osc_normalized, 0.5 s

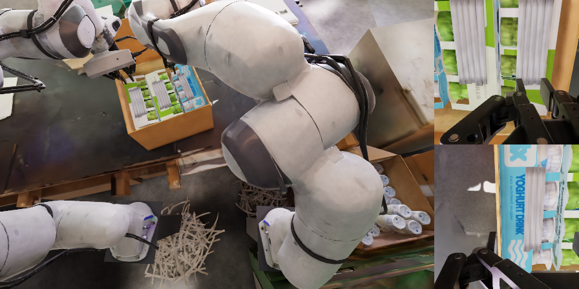R 567 97 258, -1 3 -100, -39 92 3, 85. L 506 312 273, 5 0 -100, -43 90 -2, 23. Camera 43 -70 825, 35 5 -94, 4 -100 -4

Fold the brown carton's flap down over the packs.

[0.089, -0.269, 0.088, -0.004, -0.006, -0.001, -1.00, 0.283, 0.081, 0.309, 0.054, -0.108, 0.002, 1.00]
